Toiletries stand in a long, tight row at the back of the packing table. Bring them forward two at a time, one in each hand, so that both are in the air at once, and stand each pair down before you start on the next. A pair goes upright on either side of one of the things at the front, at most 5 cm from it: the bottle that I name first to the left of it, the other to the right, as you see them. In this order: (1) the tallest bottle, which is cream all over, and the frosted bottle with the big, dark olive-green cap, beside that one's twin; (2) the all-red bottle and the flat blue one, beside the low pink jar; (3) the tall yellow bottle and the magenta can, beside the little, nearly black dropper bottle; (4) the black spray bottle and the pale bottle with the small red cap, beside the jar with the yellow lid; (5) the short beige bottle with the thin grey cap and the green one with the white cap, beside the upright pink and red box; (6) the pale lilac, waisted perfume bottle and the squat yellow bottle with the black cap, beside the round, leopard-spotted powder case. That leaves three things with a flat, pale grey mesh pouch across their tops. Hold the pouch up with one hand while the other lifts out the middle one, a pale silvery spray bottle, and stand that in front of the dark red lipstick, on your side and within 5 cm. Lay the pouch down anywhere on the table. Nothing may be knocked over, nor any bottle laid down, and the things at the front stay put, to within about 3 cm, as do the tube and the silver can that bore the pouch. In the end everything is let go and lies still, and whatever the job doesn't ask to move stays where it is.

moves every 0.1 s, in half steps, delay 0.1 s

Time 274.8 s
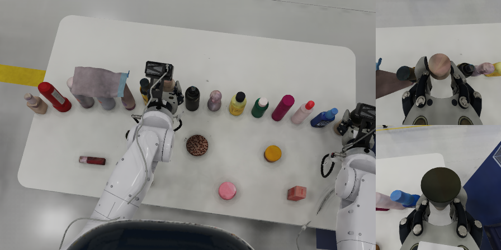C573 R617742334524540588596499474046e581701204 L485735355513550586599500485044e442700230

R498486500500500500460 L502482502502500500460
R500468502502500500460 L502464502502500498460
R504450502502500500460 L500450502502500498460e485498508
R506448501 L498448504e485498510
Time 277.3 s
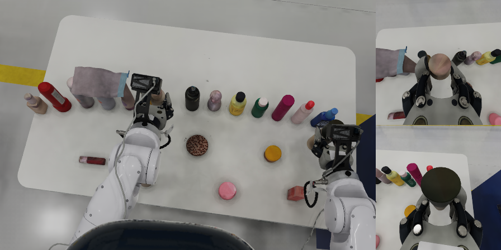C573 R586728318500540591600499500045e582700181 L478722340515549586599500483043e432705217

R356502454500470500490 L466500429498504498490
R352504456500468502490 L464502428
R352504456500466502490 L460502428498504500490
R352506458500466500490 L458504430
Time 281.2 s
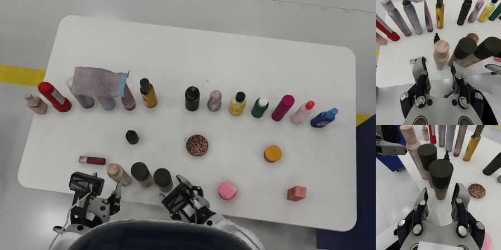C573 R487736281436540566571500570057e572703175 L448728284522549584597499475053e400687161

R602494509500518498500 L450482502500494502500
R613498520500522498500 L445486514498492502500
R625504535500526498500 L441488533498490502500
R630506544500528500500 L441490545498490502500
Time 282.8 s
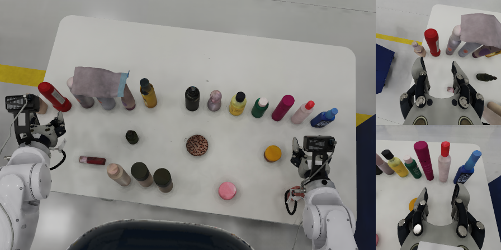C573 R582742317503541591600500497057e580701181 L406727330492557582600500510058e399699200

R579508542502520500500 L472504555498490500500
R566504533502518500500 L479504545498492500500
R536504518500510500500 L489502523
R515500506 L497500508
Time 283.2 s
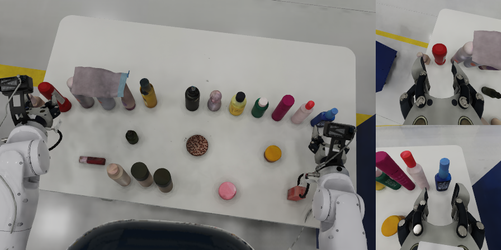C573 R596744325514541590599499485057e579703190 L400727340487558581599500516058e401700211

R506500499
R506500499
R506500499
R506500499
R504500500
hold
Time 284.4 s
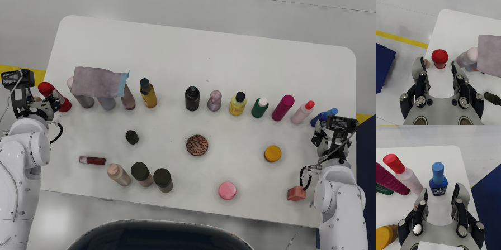C573 R599747330516541590599499483057e579703197 L399731346488558580599499516058e402699216

R503518546 L494528537
R499512530 L497516525
R496506519 L500510514
R495498509500500502460 L501500508502500500460
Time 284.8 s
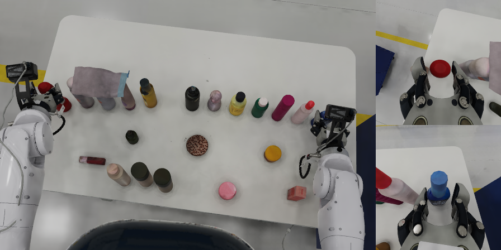C573 R601750338516541590599499483057e578702206 L398736352488559580599499516058e404698222

R494496503500500502460 L500496502502500500460
R496488500500500500460 L500488500500500500460
R496482502500500500460 L500482500500500500460
R498466502502500500460 L498462504502500500460
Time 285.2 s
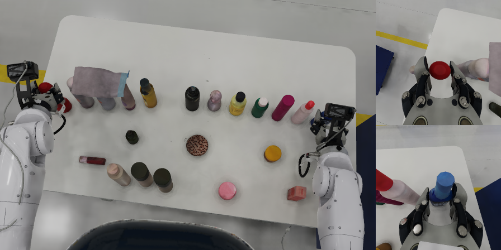C573 R600750338515542590599499483047e578702206 L399736352488559580599499516045e404698223

R500452502 L498448504502500500460
R500452502 L496446504
R500456502 L498454504
R500476500 L498472504
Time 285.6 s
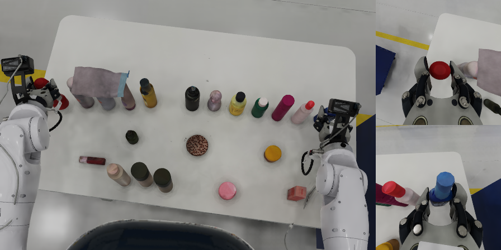C573 R600742338516541590599499483047e579702205 L399729352488559580599499516045e403697223

R500488502 L500484504
L498494500
L498494500
L498494500
L500494502
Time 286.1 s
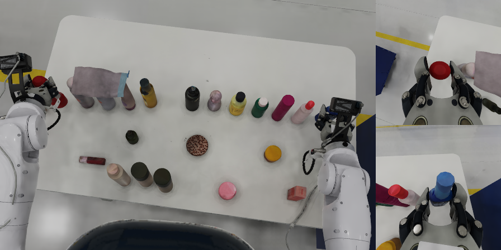C573 R600740338516541590599499483047e579702204 L399727352488559580599499516045e403697224

hold
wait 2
R493496489500496500490 L516490484502506500490
R487492475500494500490 L532484466502512500490
R477494458500492500490 L560482443500518500490
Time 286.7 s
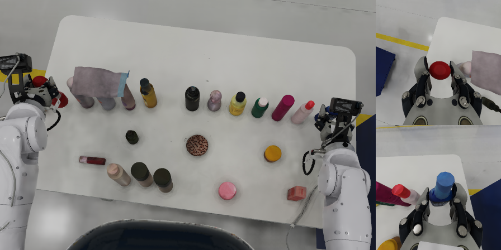C573 R599739337514541590599500484047e580702202 L401725351490558581599499513045e402697221

R470496451500488500490 L577478429498522500490
R460496444498486500490 L600478421498528500490
R455496441498486498490 L612480417498530502490
R443496438500484498490 L624486418498532500490
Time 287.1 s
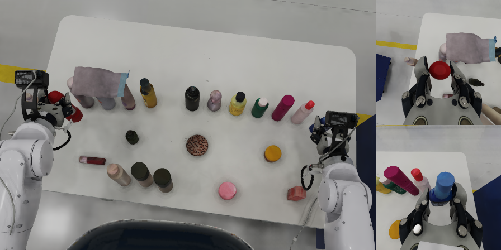C573 R594738330508541591600500491047e581702194 L414721339501558581600499500045e400699212

R438498434500484500490 L626488422498534500490
R432498433500484500490 L629494425498534500490
R430498433498482500490 L631496429498536500490
R426502434498480498490 L636502435498536500490
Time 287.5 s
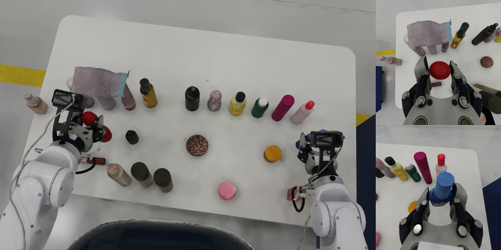C573 R580736316497540591600499503047e582700180 L441718322521559578597499475045e400700203

R424506434500482498490 L636504441500536500490
R420510434500482500490 L641510446504538498490
R420514434498482500490 L642512452506538497490
R423518440498482500490 L640520452504534498490
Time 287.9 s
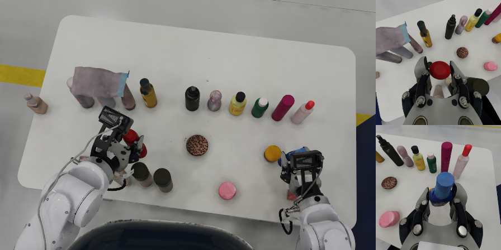C573 R566736304486540591599498515047e582697169 L468719311541558571587499451045e403701202

R423520442498482500490 L638524453504534498490
R428524448498482500490 L633530443502532500490
R430526449500484500490 L626534436500528500490
R437528457500486500490 L611540427498526500490
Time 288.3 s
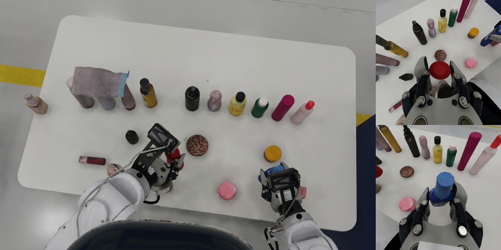C573 R552740294476541588596498527047e582694163 L495723301556556561574500433045e409703204

R441530460498488500490 L592542425496522502490
R454532469498490500490 L565544434496516502490
R463534472498492500490 L548542444496512500490
R480532484 L523540467498508502490
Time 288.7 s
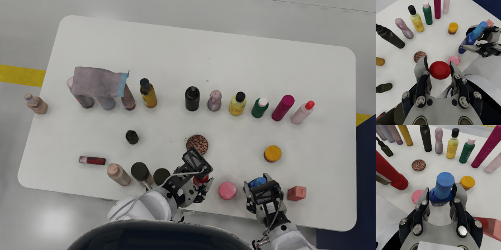C573 R542745287470540586594498534047e581694161 L511730288563557553565499424045e413705203

R491532491 L510532485
R498522498 L502522498
R496514498 L502516498
R496506498 L502510498
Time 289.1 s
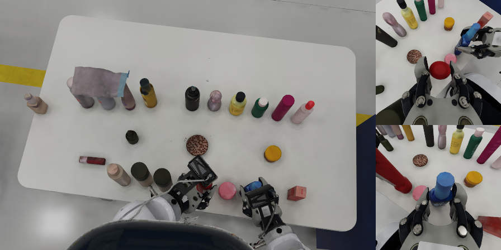C573 R540749286469541586594498535047e580694161 L513735286564558551563499422045e414705202

R496504496 L502506496
R498504498 L502504496
R498504498 L502504496
R498504498
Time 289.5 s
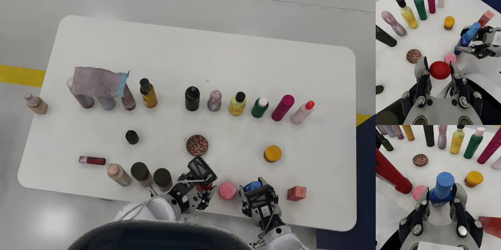C573 R540750286469541586594498535047e580694161 L513736286564558551563499422045e414705202

hold
hold
hold
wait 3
R500498500500500500514 L500500500500500500514
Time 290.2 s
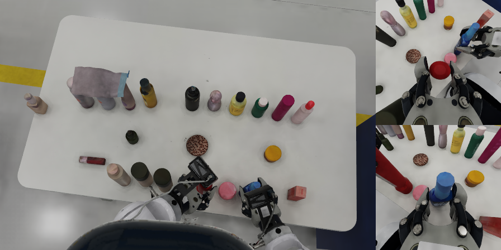C573 R540750286468541586593498536047e580694161 L513736285564558551562499422045e413705202

R500498498500500500512 L500498500500500500514
R503496492500500500510 L496494496500500500512
R506494485 L489490493
R513488474 L478482484
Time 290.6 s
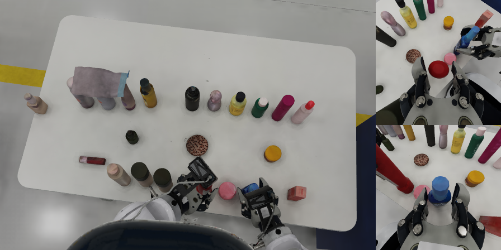C573 R540750285468541586593498536058e580694160 L513736285564558551562500422057e413705201

R516482464 L472476479
R521478451 L465466472
R524476443 L458460468
R536474460498504498500 L462450486500490500500
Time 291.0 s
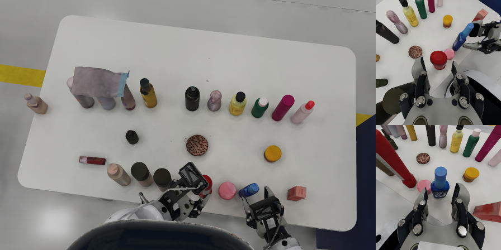C573 R542746277468540586593498536058e582689154 L507730280564558550562500422057e408703198

R544474481494508497500 L471444507498482504500
R554472514492514497500 L472448535500474504500
R556472534492518497500 L468454556500470502500
R555468560492522497495 L458476577500464500500
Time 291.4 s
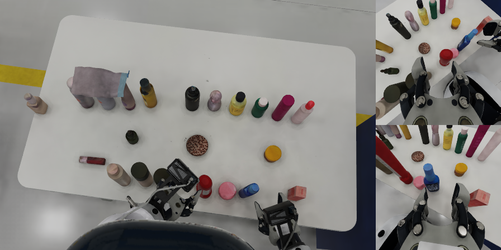C573 R551741275475545585596498529058e585684151 L500722283554560558573501431057e409703197

R549466579490526497495 L452488594502458500500
R539462600490528499494 L445514607500454500500
R530462609490528501500 L444522613498452498500
R521464618490528501495 L441532617500452498495
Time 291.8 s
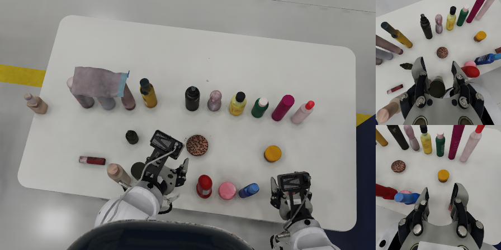C573 R561737291492554584599498511052e582693161 L490721302535560572590501456057e417706202

R518468623490530501500 L441536619500452498495
R509468622490528501500 L442544615500454498500
R507470620490526503500 L446542613502454498500
R504472610492524503500 L451542600500458500500
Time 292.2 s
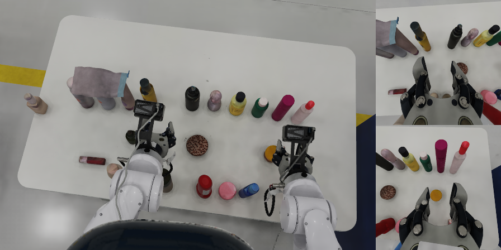C573 R565732313509562578600499490048e576703186 L478728325510559580599500488053e429706211

R503476602492522503500 L456540591500462500500
R501484580492518503500 L464532572502470498500
R501486564494516503500 L472526555500476498500
R500492534496508502500 L485516528498488498500
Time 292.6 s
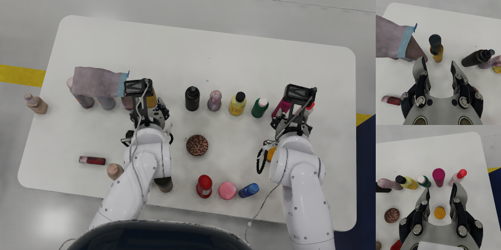C573 R566728331519566573597499475048e570704208 L470735342491557581599499512053e438704221

R497496512 L497504510
hold
R500504498
R500504498
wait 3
R501512506 L495510509
R504522514 L492518517500498502500
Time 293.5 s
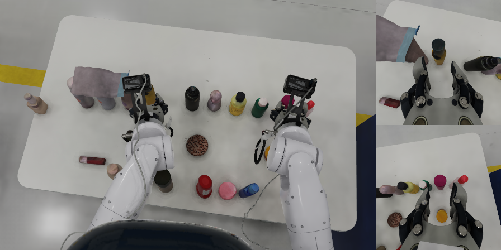C573 R566728334520567571596500473048e568703213 L469736344489558581599499515053e441702224

R507532531 L490530535
R511538543 L493538547
R513536541 L491534545
R512528535 L492528537
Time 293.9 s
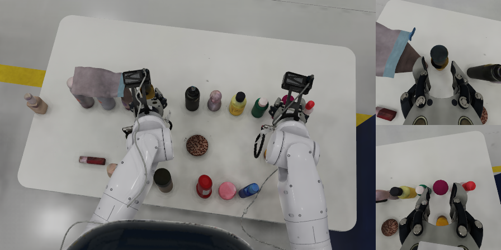C573 R567735340520567571596500474048e567702217 L468742352487558581599499516053e442700229

R509516523 L494516523
R506508513 L495510513
R503500508500500498460 L499502506500500500460
R500494504500500498460 L500496504500500500460
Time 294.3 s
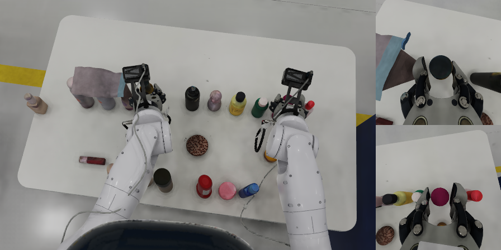C573 R569738344520567571596500473042e566701220 L467745356487558581599500516048e444698233

R500486502500500500464 L500488502500500500460
R500480502502500500465 L500482502500500500460
R502462504502500500465 L498464502502500500460e483500506
R502448504 L498450502e479500506
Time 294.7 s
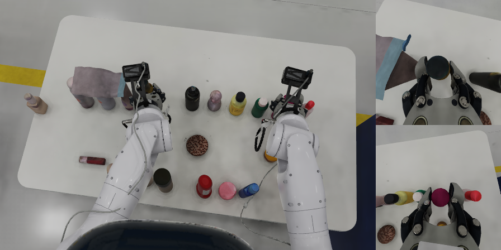C573 R568737344520568570597499474037e566701221 L467744355487559580599499516043e443698234

R503446506 L501446506
R503454506 L503452506
R502474504 L500472504
R502484504 L498486502
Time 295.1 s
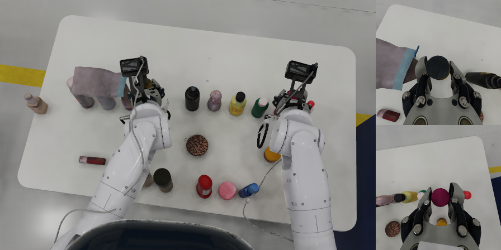C573 R568730344519568570596499474037e567700222 L467737356488559580599499516043e441698234

R502492502 L498494500
R502492502 L498496500
R502494502 L498496502
R502494502
R500496502
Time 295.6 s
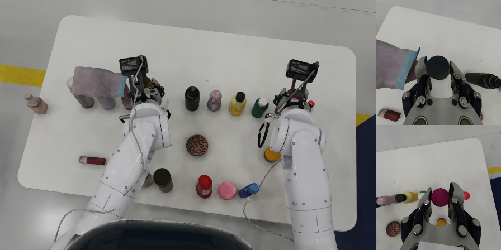C573 R569728344520568571596499474037e567700222 L467735356488559580599499516043e440698234

R500496502
hold
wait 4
R482500482498492500490 L503488488500504500490
R466498464494482499490 L505476475500508500490
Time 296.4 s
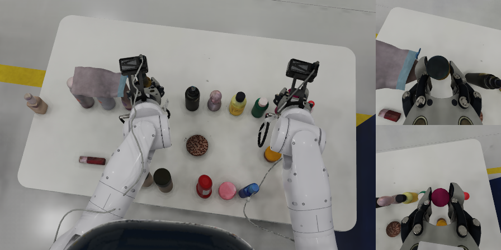C573 R569728344520568571596499474037e567700222 L467735356487558580599499516043e440698235

R434502449494474499490 L504466461500516500490
R414502447496470500490 L501460454500520500490
R384506450498464502490 L490458449500522500490
R370504456502464502490 L488460447500526500490
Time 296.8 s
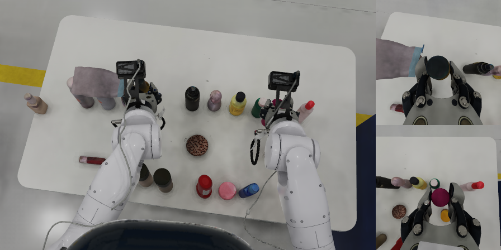C573 R554727335507569572600498493037e569702216 L467727348497558581600499505043e432701228

R357504463502462502490 L472468447500528500490
R352504470502460502490 L460476450500530500490
R353504478502458502490 L447490456500530500490
R351506480500458502490 L439498460500532502490
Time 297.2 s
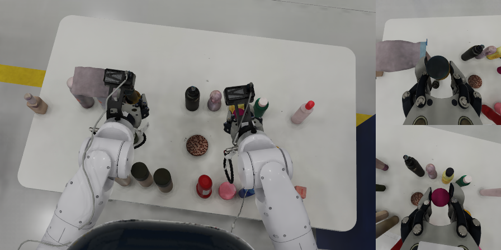C573 R527727329486568572598498520037e565704213 L462721338514558580599499483043e418703220

R353508484500460502490 L436514467500530502490
R354508486500460502490 L434524471500530502490
R354512488500460500490 L442544470498528502490
R354514490500462500490 L446554470498524502490
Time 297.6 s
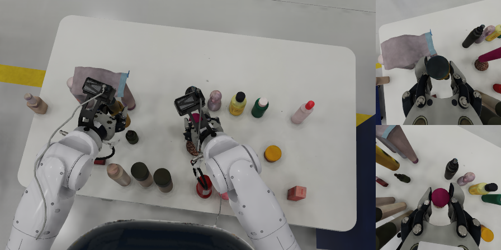C573 R501728326468567567590499544037e560704217 L453723333531557576593500463043e405701213

R366520489498466500490 L460570468498522500490
R376522490498470500490 L467574471498520498490
R405526492498476500490 L477574474496514498490
R425528494498482500490 L482566480496510500490
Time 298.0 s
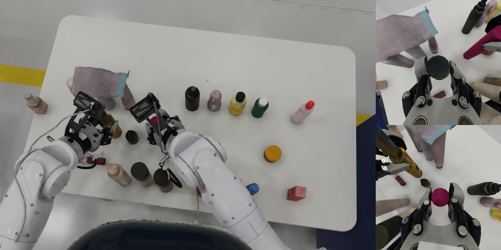C573 R474731324453567558577499564037e550701224 L446733327544557570585500447043e396698207

R464530498498490500490 L492550487496506500490
R486528498 L495540492
R500522498 L498524496
R500516496 L500516498
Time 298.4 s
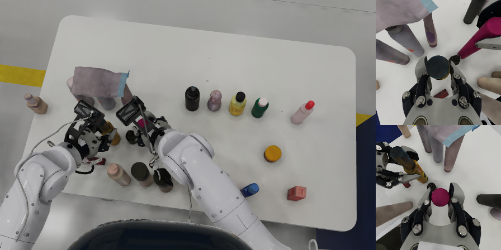C573 R465736324448567553571499570037e546699227 L443744325547558567582500443043e395697206

R500510496 L500508498
R500508496 L502504498
R500506498
R500506498
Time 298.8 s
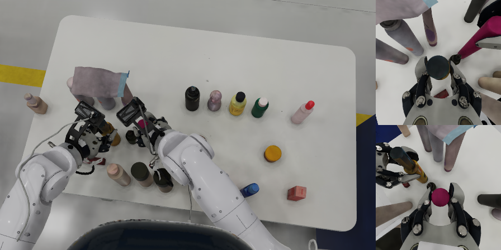C573 R465737324448567553571500570037e546699227 L443745325546558567582500443043e395697206

hold
hold
hold
hold
R500498498500500500514 L498502500500500500514
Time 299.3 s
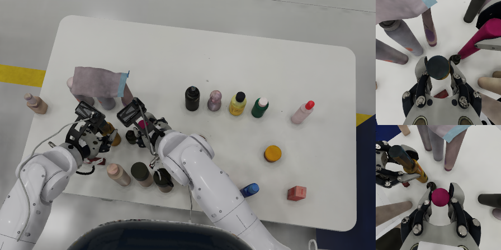C573 R465738324448567553571500570037e546699227 L444745325547558567582499443043e395697206

R500498498500500500511 L498502500500500500510
R504494496500500500509 L495496494500500500508
R509490493 L491490489
R518480484 L484482480
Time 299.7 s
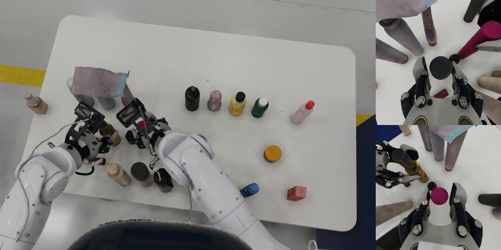C573 R465737323448567553571500571046e546699227 L443744324547558567582499443052e395697205

R526472479 L479474472
R531464472 L474468463
R537458468 L469462459
R557462474502508502500 L482454468500496502500
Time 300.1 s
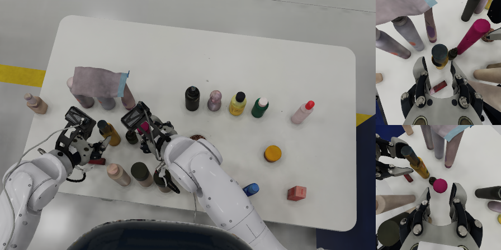C573 R469731318448567552571500571046e551701223 L439739318547558567582499443052e391695200

R579470483504514504500 L498444478498494504500
R606486492504522504500 L521438494498494504500
R622494497507526505500 L533438506499492506500
R637504505509530505500 L556446518498492504500
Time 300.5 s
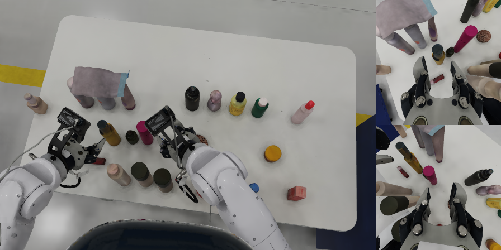C573 R486726315452564560578500563046e560704214 L439729315542561567585500447052e389693198

R646510508509534505500 L569454525498492504500
R648514514509536505500 L584470535498490502500
R648516514509536505500 L593484542498488502500
R649520516510538503500 L604504547498488500500
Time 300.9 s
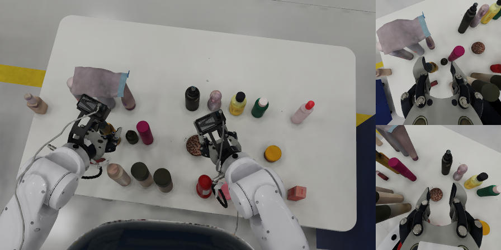C573 R514727318465557574590500543046e570705201 L452722320534564569589502455052e397698207

R647522518510540503500 L608514550498490500500
R645524518510540503500 L610526550496490500500
R647528520510538501500 L608532550496488498500
R647530518508536499500 L606540547496488498500
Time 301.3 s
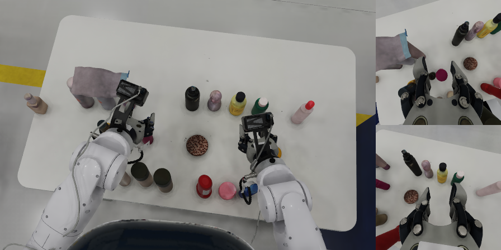C573 R542730322485549586599500517046e573705193 L472726330527565571593501463052e414702221

R645528518508536501500 L600542547498488500500
R633524518508532501500 L589542542498490500500
R621524517508530499500 L581540537498490500500
R592518514506524499500 L562536529498492500500
